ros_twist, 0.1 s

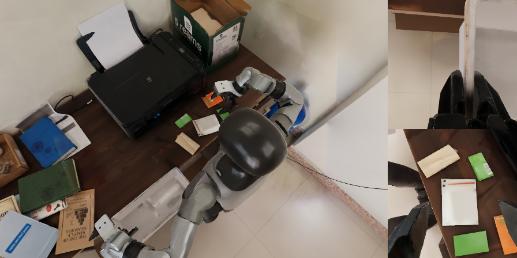R 236 -127 172, 18 61 -77, 96 -28 0, 69. L 61 408 50, 27 -5 -96, 14 -98 10, 6. Camera -69 200 896, 34 -25 -91, -58 -81 0

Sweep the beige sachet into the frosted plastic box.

right_twist: {linear: {x: 0.020, y: 0.037, z: -0.012}, angular: {x: -0.08, y: -0.02, z: 0.29}}
right_gripper: {position: 0.065}
left_twist: {linear: {x: -0.018, y: -0.006, z: -0.057}, angular: {x: 0.00, y: 0.07, z: -0.01}}
left_gripper: {position: 0.000}
